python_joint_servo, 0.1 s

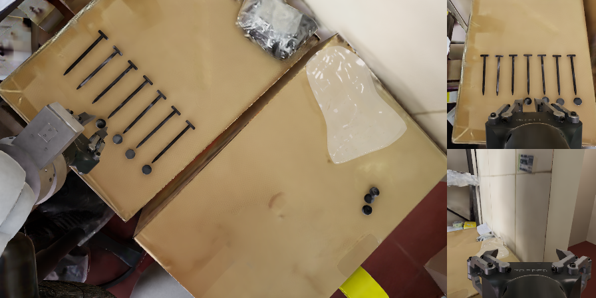R joints -104 59 70 135 42 -33 -22, 420 -334 205, 93 27 -25, 27 -96 0, 102. L joints 129 56 -51 -79 -103 27 24, 595 252 30, 24 -24 -94, -70 -71 1, 22. Camera 596 150 729, -5 -12 -99, 1 -99 12
right.servo_j([-1.822, 1.023, 1.230, 2.350, 0.736, -0.581, -0.390])
right.gripper.move(0.102)
left.servo_j([2.251, 0.970, -0.892, -1.379, -1.797, 0.464, 0.426])
left.gripper.move(0.022)

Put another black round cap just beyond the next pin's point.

left.servo_j([2.141, 0.968, -0.903, -1.473, -1.842, 0.531, 0.388])
